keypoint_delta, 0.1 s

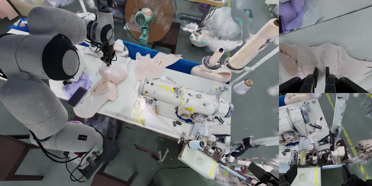R 430 523 -60, 28 88 39, 80 1 -60, 89. L -221 768 593, -12 97 -21, 51 24 82, 19. Camera 920, 0 91 42, 100 0 0

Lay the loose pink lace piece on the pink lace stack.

L513522523485494477505501508
